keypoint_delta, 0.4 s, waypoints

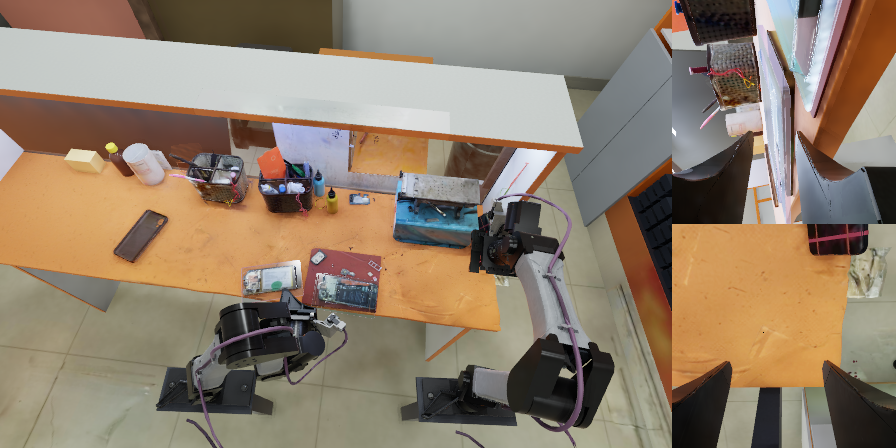R 369 823 354, 5 91 40, 99 0 -13, 64. L -138 934 322, 3 22 98, -1 98 -22, 30. Camera 955, -1 86 51, 100 1 0

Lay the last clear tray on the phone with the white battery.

R500500500505500499496500500 L483502476523508495529499498
